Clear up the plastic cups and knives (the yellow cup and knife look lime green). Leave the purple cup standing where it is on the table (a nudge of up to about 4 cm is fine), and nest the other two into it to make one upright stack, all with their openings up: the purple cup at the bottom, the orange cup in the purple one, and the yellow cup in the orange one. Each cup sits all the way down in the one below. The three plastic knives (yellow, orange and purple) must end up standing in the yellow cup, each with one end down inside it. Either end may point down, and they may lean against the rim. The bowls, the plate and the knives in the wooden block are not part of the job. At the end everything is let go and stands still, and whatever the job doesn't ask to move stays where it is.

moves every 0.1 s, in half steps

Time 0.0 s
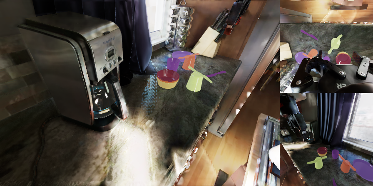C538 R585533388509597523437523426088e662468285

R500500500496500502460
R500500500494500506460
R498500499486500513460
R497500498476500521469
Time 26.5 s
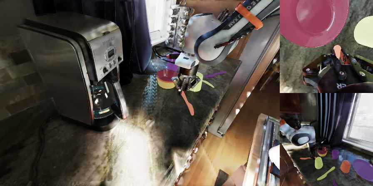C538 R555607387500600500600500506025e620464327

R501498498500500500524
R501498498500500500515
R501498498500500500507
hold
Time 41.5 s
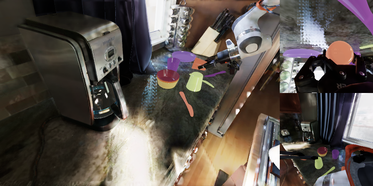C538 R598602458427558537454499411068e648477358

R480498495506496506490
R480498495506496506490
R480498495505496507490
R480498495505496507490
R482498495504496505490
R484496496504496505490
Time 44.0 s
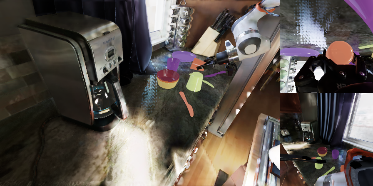C538 R595602457425555537456500410071e648478358

R502496501500500500521
R502494501500500500514
R502494501500500500506
R502494501
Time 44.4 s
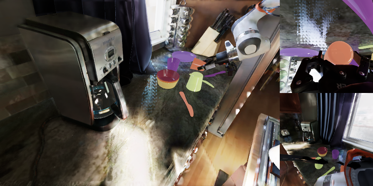C538 R595603457425555537456500410088e649478359

R502494501
R502494501
R502494501
R502494501
R502494501
R502494501
R502488501
R502482501
R502470501499500497500
R501462498497500494500
R500466496488500481500
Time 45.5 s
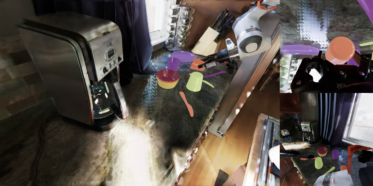C538 R595600458425555537456501410088e648476357

R499474493481500469500
R497482494476502457500
R496486495476504449500
R497486501478504446500
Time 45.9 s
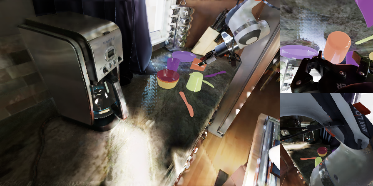C538 R595597456436572527458498409088e642473352

R501486505480506447500
R504486509481508448500
R505488512480508450500
R503488515482508451500
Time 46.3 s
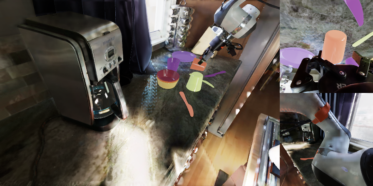C538 R595595455458589518458498409088e636471349

R500488516482506451500
R497486514480506454500
R494486515478506453500
R495486518478504453500
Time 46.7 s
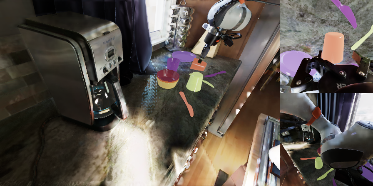C538 R595593455482598507457499410088e632471350

R490492522478504453500
R487498527478504453500
R485504531479504451500
R483506534479502451500
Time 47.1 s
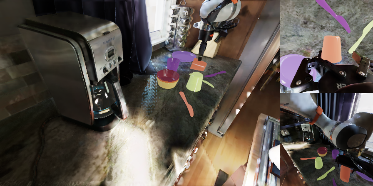C538 R596590454507600495456498410088e627475354

R480508535481502452500
R479510536481502452500
R477512536479502451500
R477516536480502450500
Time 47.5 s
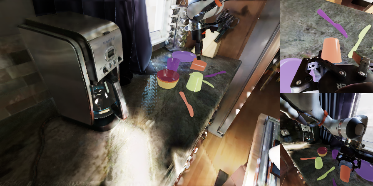C538 R595588454530594482456497410088e619483362

R476520537480502450500
R477524536485500454500
R477526536488500461500
R479532532494500474500
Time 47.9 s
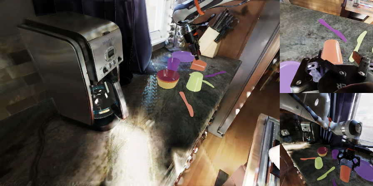C538 R595589455549583473456497410088e611496370

R480534530498500483500
R483532525501500489500
R485526522502500492500
R486524517504500493500
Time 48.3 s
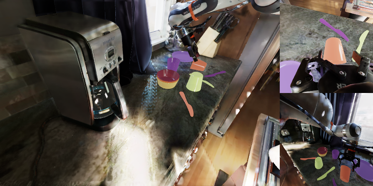C538 R595592456552580471455497411088e608502374

R485520514505500496500
R483516513505498496500
R484514512505498496500
R484514512505498496500
R484514512505498496500
R484514512505498496500
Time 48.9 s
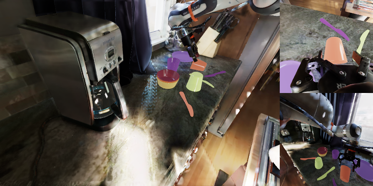C538 R594592457553580471455497411088e608503374

R484514512505498496500
R485514510
R489512507
R495508504
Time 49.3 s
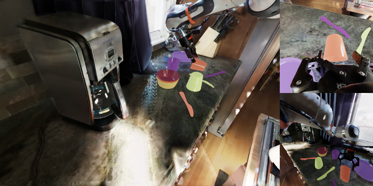C538 R592594458554579473456500410088e606505375

R500502504
R503498502
R503496502
R503496499
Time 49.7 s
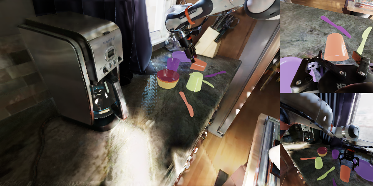C538 R592595458555579473456500410088e605506375

R503496499
R504498498
R504498498
R504498498
R504498498
hold
R502502497
R502506497
R502516497
R499528497
R499538497
R498546499
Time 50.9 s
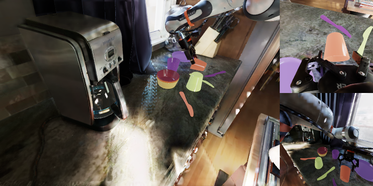C538 R593597458555579472456500410088e605507375

R497540501
R498530503
R498520503
R498514503
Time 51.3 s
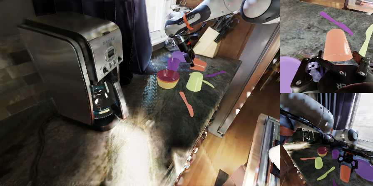C538 R593602458555578472456499410088e605509376

R498510503
R498508503
R498508503502500504460
R498508503502500504460
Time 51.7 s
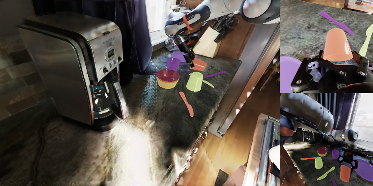C538 R593602458555578472456499410081e605509376

R498508503502500504460
R498508503502500504460
R499508502502500504460
R499508502502500504460
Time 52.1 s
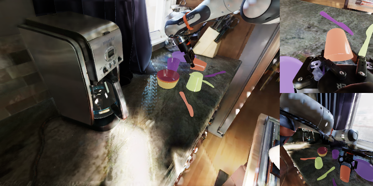C538 R593602458555578472455500410076e605509376

R499508502
R499508502
R499508502
R499508502
R500496500
R499486497
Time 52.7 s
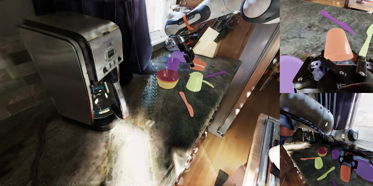C538 R592602459555579473456500410076e605509376

R498468496504506509490
R497450494507514516490
R494434487511524525490
R492424482514532531490
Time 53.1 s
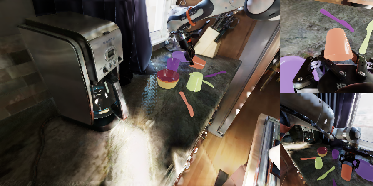C538 R591598461547584474450502414076e607505375

R489420475517536535490
R484422468519536536490
R478426462521536532490
R472432456522536531490
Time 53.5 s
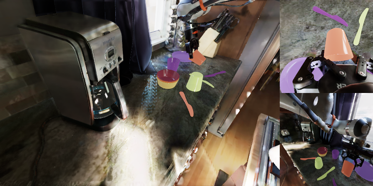C538 R590590463530593478436502423076e614495371

R467436453524536530490
R466440451524536530490
R466442451525536528490
R466442451526536527490
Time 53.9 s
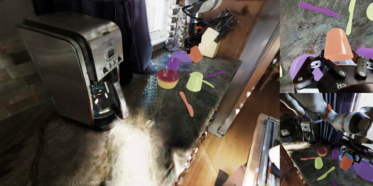C538 R583581461510599490421502439076e619482361

R466444451528536523490
R463446451531536522490
R461448450532536521490
R459450451532534521490
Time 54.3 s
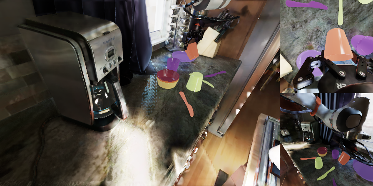C538 R577575460498600507411502455076e622473350

R457452450533534519490
R456454452534534517490
R458456453534534513490
R460458457535534511490
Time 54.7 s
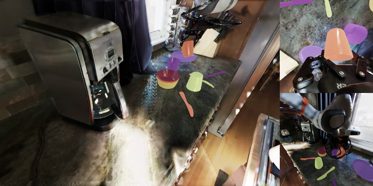C538 R569569457493596527404500473076e624468340

R459460458537534507490
R460462461537534507490
R459466463536534505490
R460468466537536503490
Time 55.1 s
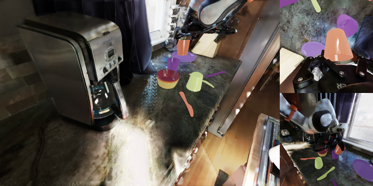C538 R562565454496588547400500491076e625465334

R461472471537536500490
R464476477535532499490
R475478483528526500490
R487486490524524495490
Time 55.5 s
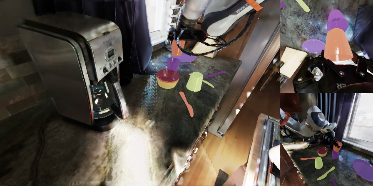C538 R554564450501579561400498505076e624465332

R498490496522524494490
R498494499521524491490
R496498502519522490490
R499496506514516492490
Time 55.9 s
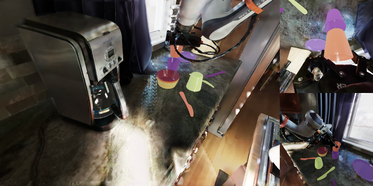C538 R553565448507574567401497514076e622465331

R500496512512512491490
R503496518511510493490
R505492519509508492490
R503492518508508491490
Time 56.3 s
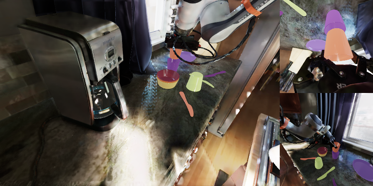C538 R553567447510572569402497517076e621466332

R502490517508506491490
R502486517507504492490
R502484517507504492490
R502482517505504491490
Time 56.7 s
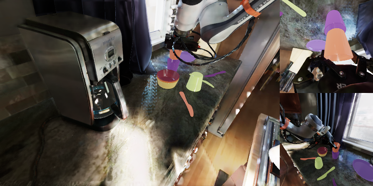C538 R553568447510572569402497518076e621466333

R502482517505504491490
R502482517505504491490
R503484515505504491490
R503484515505504491490
R503484515505504491490
R503484515505504491490
R503484515505504491490
R502486513504504493490
R501490510503502495490
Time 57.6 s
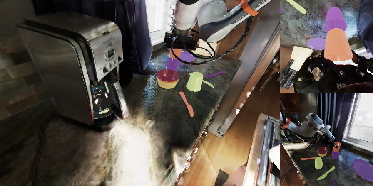C538 R552566449513570570402499520076e620466333

R503496506
R504498505
R505500503
R505498503
R505498503
R505498503
R505498503
R503498502
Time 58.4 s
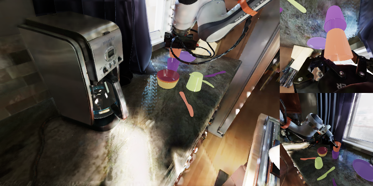C538 R552566449514570570402499520076e620466333

R503498502
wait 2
R503504499
R501506498
R500516496498500503490
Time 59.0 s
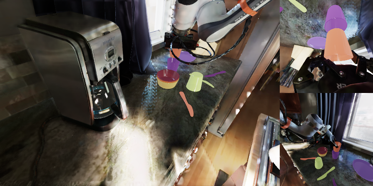C538 R553566450514570570402500520076e620466334

R499526495497500505490
R499540495496500507490
R499550495496500507490
R499560495496500507490
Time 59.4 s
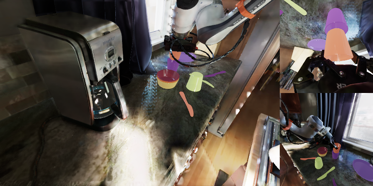C538 R553570449515570570402500520076e619467335

R498562496498498508490
R498548496498498508490
R498544496498498508490
R498538496498498508490
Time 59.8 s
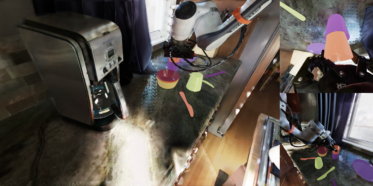C538 R553578449515570569402500521076e616469338

R498534496499498506490
R498528496499498506490
R498526496498498508490
R496524495498498508490
